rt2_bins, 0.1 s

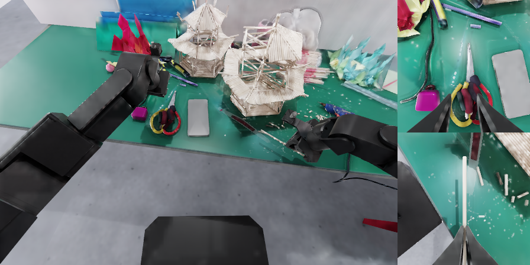R 450 -252 65, 29 25 -93, 78 -62 8, 3. L 626 150 118, 41 -9 -91, -21 -98 0, 33. Base. Camera 217 26 550, 50 0 -87, -1 -100 0

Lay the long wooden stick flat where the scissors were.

0 131 109 127 131 128 140 255 126 129 127 124 129 131 168 128 128 128
